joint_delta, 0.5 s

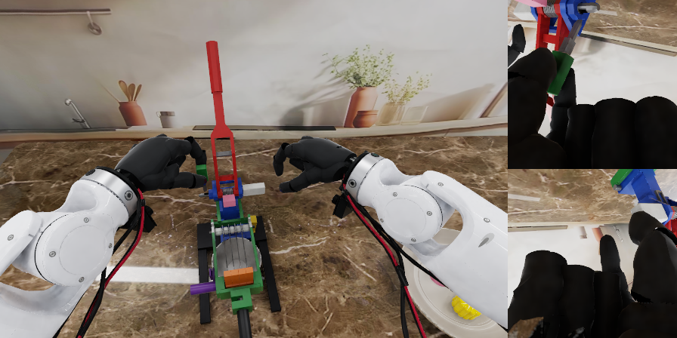R joints -57 -51 44 -88 -21 -7 6, 531 -62 204, -11 87 -48, -99 -13 -2, 22, tips 7 -132 198, 16 -158 187, -25 -133 94, -8 -135 88, 8 -125 80. L joints 81 -60 -67 -110 39 16 -14, 506 76 250, 18 -89 -42, 98 19 1, 9, tips 1 140 194, 6 152 184, -23 131 94, -13 128 84, 4 124 76. Camera 160 -10 625, 69 0 -73, 0 -100 0

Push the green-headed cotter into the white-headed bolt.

R500500500500500500500503t500500500i500500500l500500500 L503498503507503495509491t500500500i500500500
